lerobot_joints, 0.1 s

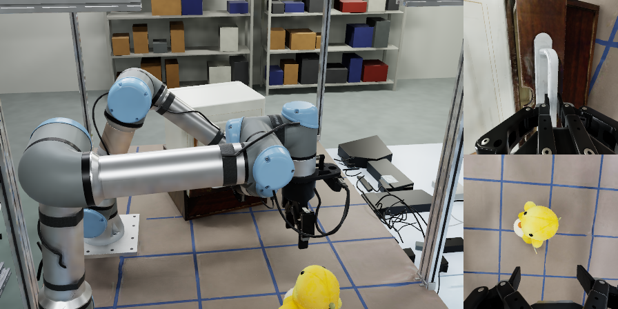R joints 93 -85 83 -90 -91 -2, 535 -220 344, 1 -2 -100, 7 -100 2, 87. L joints -94 -111 -106 -89 148 -42, 471 429 157, -23 87 -42, 11 -41 -91, 16. Camera 256 -1149 988, 12 90 -41, 99 -13 0
{"right_j1.pos": 93.0, "right_j2.pos": -85.4, "right_j3.pos": 82.6, "right_j4.pos": -89.8, "right_j5.pos": -91.0, "right_j6.pos": -1.6, "right_grip.pos": 99, "left_j1.pos": -94.1, "left_j2.pos": -111.4, "left_j3.pos": -106.0, "left_j4.pos": -89.1, "left_j5.pos": 148.3, "left_j6.pos": -42.3, "left_grip.pos": 18}

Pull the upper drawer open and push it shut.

{"right_j1.pos": 93.0, "right_j2.pos": -85.4, "right_j3.pos": 82.6, "right_j4.pos": -89.8, "right_j5.pos": -91.0, "right_j6.pos": -1.6, "right_grip.pos": 100, "left_j1.pos": -93.0, "left_j2.pos": -110.5, "left_j3.pos": -107.3, "left_j4.pos": -87.3, "left_j5.pos": 148.9, "left_j6.pos": -40.7, "left_grip.pos": 0}
